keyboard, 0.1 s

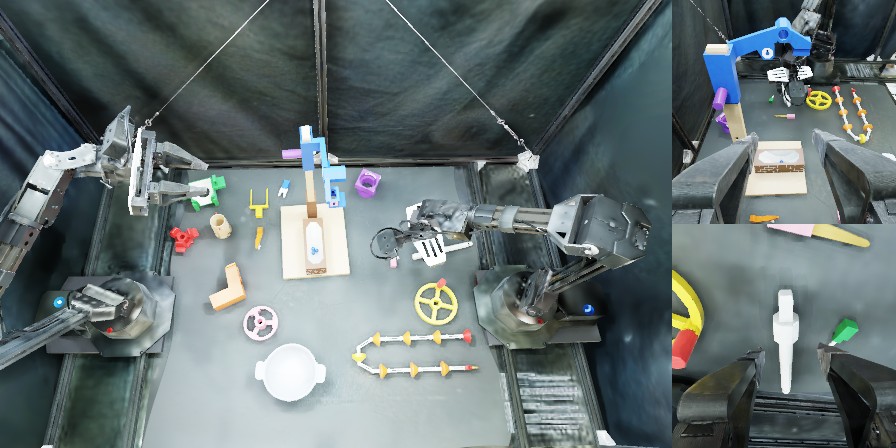R 243 983 400, 19 98 6, -25 -1 97, 40. L -230 649 394, 96 27 7, 8 -3 -100, 42. Camera 1043, 1 90 43, 100 -2 0

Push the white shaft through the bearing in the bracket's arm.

R> d1 f6
